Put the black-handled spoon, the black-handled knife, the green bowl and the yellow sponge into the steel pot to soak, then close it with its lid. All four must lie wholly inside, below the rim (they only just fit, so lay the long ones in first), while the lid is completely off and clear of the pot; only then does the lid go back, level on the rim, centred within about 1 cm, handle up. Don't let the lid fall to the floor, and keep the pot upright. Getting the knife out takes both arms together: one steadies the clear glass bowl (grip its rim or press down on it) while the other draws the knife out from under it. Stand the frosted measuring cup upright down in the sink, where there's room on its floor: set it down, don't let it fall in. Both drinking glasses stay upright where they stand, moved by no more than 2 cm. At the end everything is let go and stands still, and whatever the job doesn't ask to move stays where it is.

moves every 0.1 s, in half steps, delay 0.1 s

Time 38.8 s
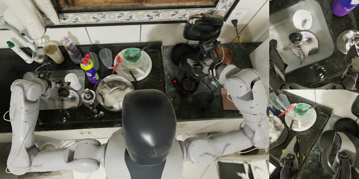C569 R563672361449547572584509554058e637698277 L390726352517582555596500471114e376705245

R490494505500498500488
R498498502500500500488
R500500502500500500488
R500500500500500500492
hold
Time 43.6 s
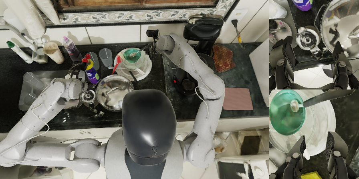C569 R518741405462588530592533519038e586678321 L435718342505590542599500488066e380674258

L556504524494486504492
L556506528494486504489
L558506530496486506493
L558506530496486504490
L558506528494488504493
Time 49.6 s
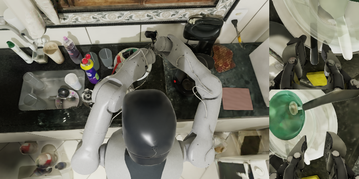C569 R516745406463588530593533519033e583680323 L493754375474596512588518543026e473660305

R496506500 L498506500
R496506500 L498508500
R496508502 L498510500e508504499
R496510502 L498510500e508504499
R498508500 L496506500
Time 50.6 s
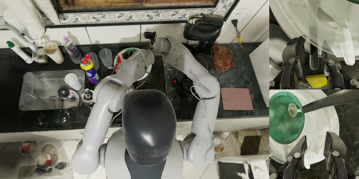C569 R515748407462588530592533519033e582682324 L492757376474596512589518543026e474662306

R496510502 L498506500
R496510502 L498504500
R498510502 L498504500
R498510502 L498504500
R498510502 L498504500
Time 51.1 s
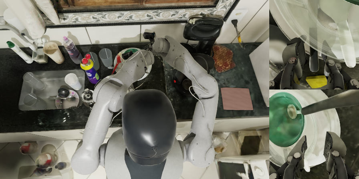C569 R514750408462588530592533519033e581683324 L492758376474596512588518543026e473662306

R496510502 L498504500
R496510502 L498506500
R498508502 L498508500
R500500500 L500500500
R500500500 L500500500
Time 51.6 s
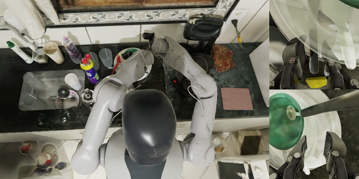C569 R513752408462588530592533519033e580684324 L491758377474596513588518543026e473662307

hold
L502502496
L504500496
L504500496
hold
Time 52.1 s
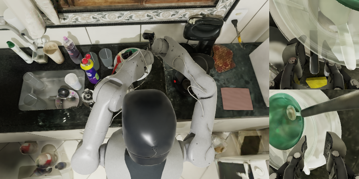C569 R513752408462588530592533519033e580684324 L491758376474596512588518543026e473663307

hold
hold
R500500500500500500494 L500500500502500500475
R500500500500500500494 L500500500502500500475
R500500500500500500488 L500500500500500500485
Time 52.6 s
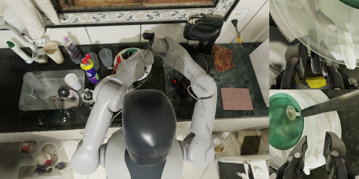C569 R513752408462588530592533519028e580684324 L492758376474596513588518543016e473662307

R500500500500500500488 L500500500500500500486
R500500500500500500488 L500500500500500500486
R500500500500500500489
R500500500500500500491
R500500500500500500493
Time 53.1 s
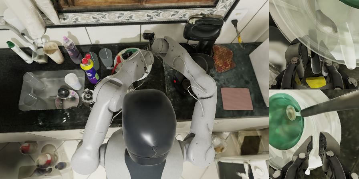C569 R513752408462588530592533519009e580684324 L492758376474596512588518543015e473662307

R500500500500500500495
R500500500500500500495
R500500500500500500495
R500500500500500500504
hold
hold
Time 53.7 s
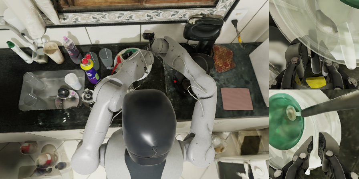C569 R513752408462588530592533519009e580684324 L492758376474596512588518543015e473662306

hold
L509494487
L518488473
L526484464
L526482464
L529480462504500494490
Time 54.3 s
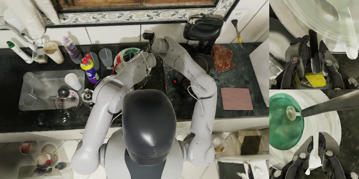C569 R513752408462588530592533519009e580684324 L495756370474596512588518543015e474657303

L531482458507500489490
L533480456509500485490
L535480452511500481490
L535480452511500481490
L533480450511500481490
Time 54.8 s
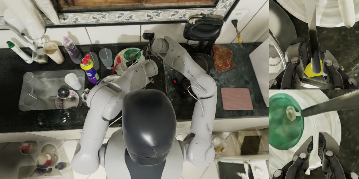C569 R513752408462588530592533519009e580684324 L505753357489597520589500545015e470645293

L533476452511500481490
L531472452513500481490
L517442461511510489490e453456457
L504412464510522499490e443454452
L482394477514526503490
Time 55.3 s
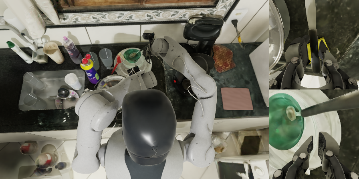C569 R513752408462588530592533519009e580684324 L509742348500596529592489538015e463636282

L462396475512528505490
L432410479510524503490
L419424481510520501490e418468419
L409434482510518501490e420478413
L401434485512518503490
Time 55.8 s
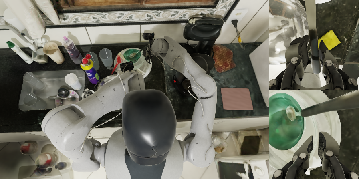C569 R513752408462588530592533519009e580684324 L490719343503592540599491514015e441628263

L403434483512518501490
L405434482510518501490
L405434482510520501490
L403434485512518501490
L403436483512518501490
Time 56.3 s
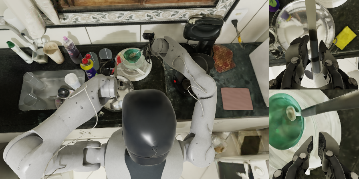C569 R513752408462588530592533519009e580684324 L468705339508588547600493497015e421631246

L403434483512518503490
L403434483510518503490
L403434485512518501490e422566447
L401432487512516501490e425572457
L405434484512516499490
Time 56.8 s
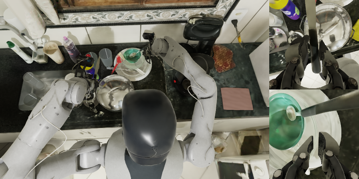C569 R513752408462588530592533519009e580684324 L444689336514583554598498478015e404643231

L423446489510512499490
L441460492506510500490
L468480494
L486492497
L496500496
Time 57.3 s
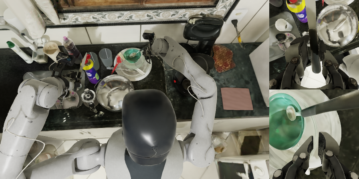C569 R513752408462588530592533519009e580684324 L432681334518580557596499471015e396652226

L496500496
L496500496
L496500498
hold
hold
hold
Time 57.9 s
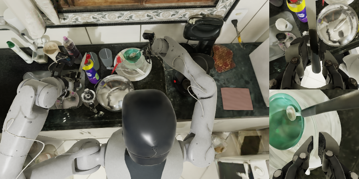C569 R513752408462588530592533519009e580684324 L432681334518580557596499471015e396652226

hold
R500500500500500500524
R500500500500500500524
R500500500500500500517
hold
hold
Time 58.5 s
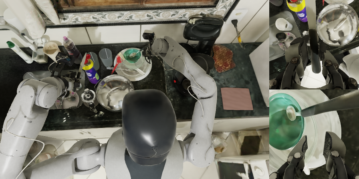C569 R513752408462588530592533519031e581683324 L432681334518580556596499471015e396652226

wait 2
R508482493
R515464487
R519448483
R516442477502498502500
R498446466504482502500
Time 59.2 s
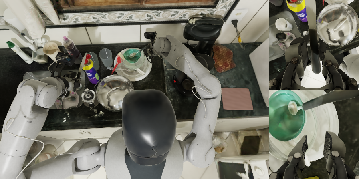C569 R516744404463588530592533520031e584679322 L432681334518580557596499471015e396652226

R487450459508468499500
R477456453510462497500
R475458452510462499500
R471458452510462499505
R473460452510462499505
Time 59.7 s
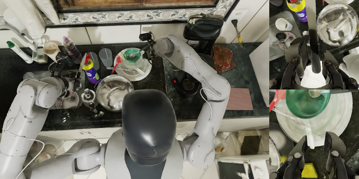C569 R510733392455586522580528554034e589673318 L432681334518580557596499471015e396652226

R471458450510462499505
R473458450508462499500
R473458450510462497500
R473460452510462497500
R471458450510460499500
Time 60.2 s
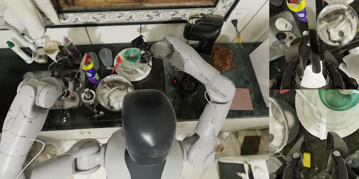C569 R505725380451586513559522577037e590669316 L432681334518580557596499471015e396652226

R469458452510462499500
R469460450510462499500
R468460448510462499500
R468460448510462497506
R468460448510460497506
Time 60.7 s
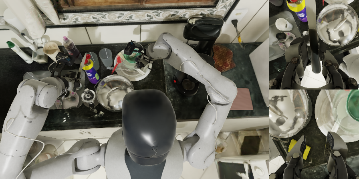C569 R498716368450586503530515594039e588665315 L432681334518580557596499471015e396652226

R469460450510460499505
R469460452510462499500
R469458452510462499500
R469458450510462499500
R469458450508462499500e469472488
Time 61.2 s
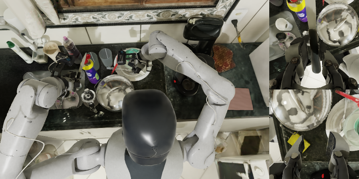C569 R491707356452588492495506600043e583662314 L432681334518580557596499471015e396652226

R468460448508462499500e465472488
R475466460510468497500
R475470464508472499500
R485480479504484500500
R493490492
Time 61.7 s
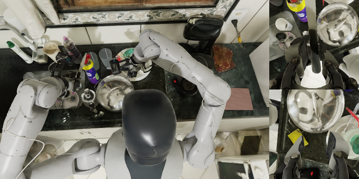C569 R486700346456589485469501595043e577658312 L432681334518580556596499471015e396652226

R498496500
R498496498
R498498498
R498498498
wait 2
R494508496502498502500
R488518495502496500500
R488526495502494498500
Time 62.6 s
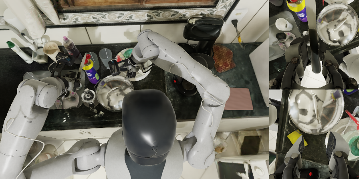C569 R485700346456589486468499595043e576658313 L432681334518580556596499471015e396652226

R486530495
R487530493502496500500
R487532493502494498500
R488532495502494498500
R488530495
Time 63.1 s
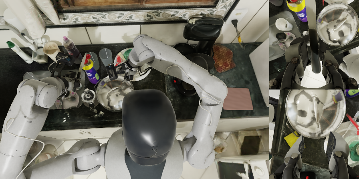C569 R481707345457589486464497593043e575660314 L432681334518580556596499471015e396652226

R488530495502496498500
R488530495504496498500
R487532493502494498500
R487532493502494498500
R486532495e495526516
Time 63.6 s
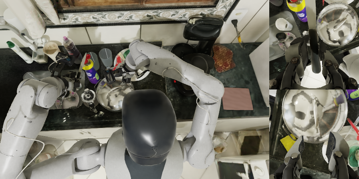C569 R477714344458590487460494591043e573663316 L432681334518581556596499471015e396652226

R485530493502496498500e495528518
R485530491500494500500
R485530491502494500500
R487530493
R485528491502496498500
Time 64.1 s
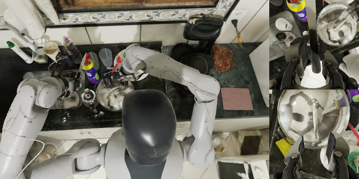C569 R474719343459590487457493590043e571667319 L432681334518581556596499471015e396652226

R485528493502494498500
R485530493502494500500e491530515
R488530495e495534516
R487530491
R490530495
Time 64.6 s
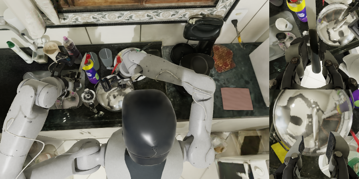C569 R470726342459591488454491588043e569672321 L432681334518581556596499471015e396652226

R487530493
R488532495500500498495
R490534495500500498495
R492532495e493526511
R492530495e493526511
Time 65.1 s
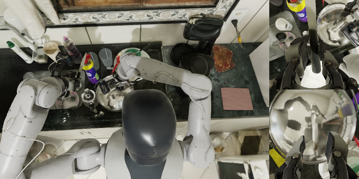C569 R468732341460591488454491588039e567675322 L432681334518581556596499471015e396652226

R492518495498500500461
R496508496498500500461
R500502500500500500474
R500502500500500500487
R500502500500500500487
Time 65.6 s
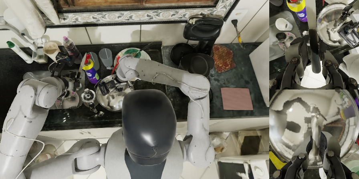C569 R467734340460591488454492588014e567676323 L432681334518581556596499471015e396652226

R500502500500500500487
R500480500
R500458500
R508434503500504502490
R518426505502508502490
R553424510502522502490
R579426511502534504490
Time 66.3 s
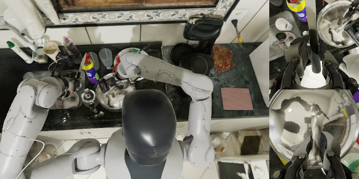C569 R472722340459591489460493592014e572671320 L432681334518581556596499471015e396652226

R597428513504540504490
R601428513504540504490
R601428511502540504490
R601428513502540504490e588458436
R601428511502538504490e581460428
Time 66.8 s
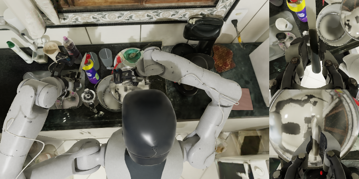C569 R495706342456590505494492600014e593663310 L432681334518581556596499471015e396652226

R603430515504540504490
R601432513504542504490
R601432511502540504490
R601430509502540504490e553480426
R601430511502540504490e545478423
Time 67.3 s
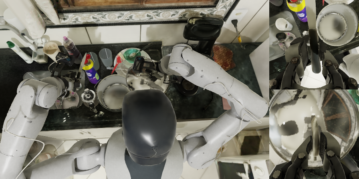C569 R520690345459589520529492595014e609658295 L432681334518581556596499471015e396652226

R603430511504542504490
R601428511504542506490
R599430509504540504490
R599430511502540504490e513474427
R599430511502540506490e496454406
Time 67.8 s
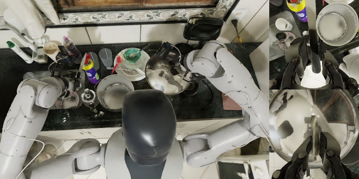C569 R544675347467588534560492579014e616654280 L432681334518581556596499471015e396652226

R603428511504542504490
R583438508506534502490
R563454506504526500490
R532474502502514500490e479476463
R514488501
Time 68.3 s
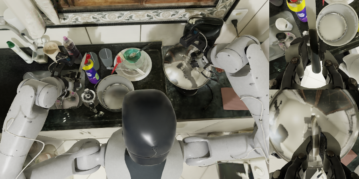C569 R561663349475587543579492561014e613646265 L432681334518581556596499471015e396652226

R502494500
hold
hold
hold
hold
hold
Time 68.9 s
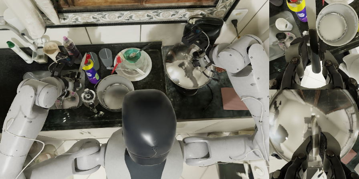C569 R562663348476587543579492561014e612645263 L432682334518581556596499470015e396651227

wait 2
L512516499498502502490
L524532498494506504490
L534546500492508505490
L538550501492508505490
L540552501490510505490
L540550501490510505490
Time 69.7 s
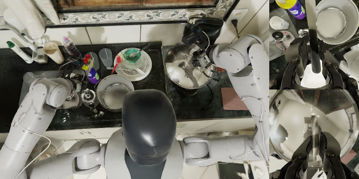C569 R562663348476587543579492561014e612645263 L439691333518585550594501465015e397649230

L540550501490510503490
L540552499490510505490
L538552499490508505490
L540552499490508505490
L540552501490510505490
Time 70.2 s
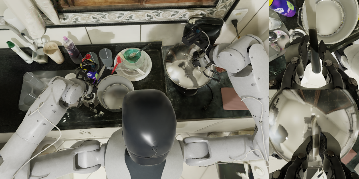C569 R562663348476587543579492561014e612645263 L448704333518590541590501457015e400644238

L540552501490510505490e511484547
L540552499490510505490e511486549
L540552499490510505490
L538554499490510505490
L536554500488510503490
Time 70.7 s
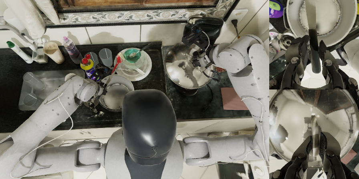C569 R562663348476587543579492561014e612645263 L458716333517593531586501450015e404640249

L532556500488510503490
L530558500490510505490
L524560500494506502490
L520562501
L514564499
